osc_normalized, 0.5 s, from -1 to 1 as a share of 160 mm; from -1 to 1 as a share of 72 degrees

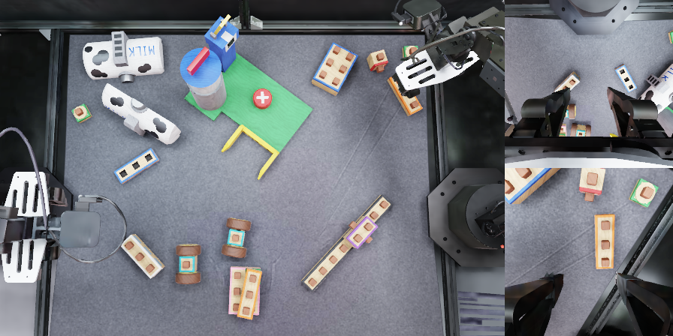R 255 -327 121, 0 -1 -100, 43 -90 1, 52. L -12 307 201, 0 -4 -100, 100 0 0, 53. Camera 2 -9 844, 12 0 -99, 0 -100 0

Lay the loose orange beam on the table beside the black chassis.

[0.051, -0.082, -0.370, 0.000, -0.002, 0.023, -0.99, 0.004, 0.000, 0.000, 0.000, 0.000, -0.003, -1.00]
